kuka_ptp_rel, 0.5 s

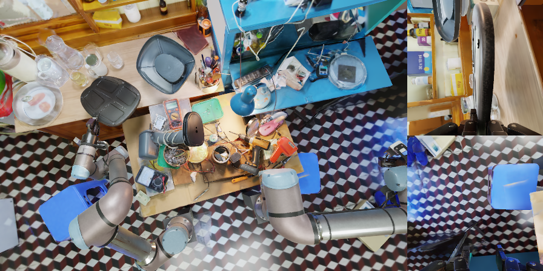R joints -7 -102 93 -89 -78 -85, 133 -716 400, 20 -16 -97, 20 97 -12, 37. L joints 113 -51 103 -213 -130 -72, 692 513 226, 92 -30 -24, -20 15 -97, 10. Camera 258 53 1395, 17 -4 -98, -25 -97 0

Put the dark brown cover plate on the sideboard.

R: GRIP(38.3)
L: PTP_REL {A1 0.00, A2 6.64, A3 -1.89, A4 -3.77, A5 -0.63, A6 1.40}
L: GRIP(0.0)
